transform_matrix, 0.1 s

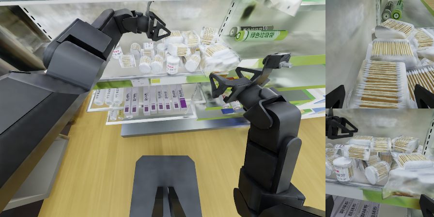R 478 -183 123, 95 29 -8, 29 -96 0, 99. L 772 12 132, 26 -93 -27, -96 -27 0, 80. Base. Camera 218 24 343, 50 0 -87, 0 -100 0
right matrix: 0.079 0.294 0.953 0.478 0.027 -0.956 0.292 -0.183 0.997 0.002 -0.083 0.123; gripper: 0.099
left matrix: 0.070 -0.963 0.260 0.772 -0.265 -0.269 -0.926 0.012 0.962 -0.004 -0.274 0.132; gripper: 0.080
base: 0.000 0.000 0.000

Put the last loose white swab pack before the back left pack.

right matrix: 0.080 0.293 0.953 0.478 0.026 -0.956 0.292 -0.183 0.996 0.001 -0.084 0.123
left matrix: 0.070 -0.965 0.254 0.771 -0.269 -0.263 -0.927 0.008 0.961 -0.003 -0.278 0.131; gripper: 0.081
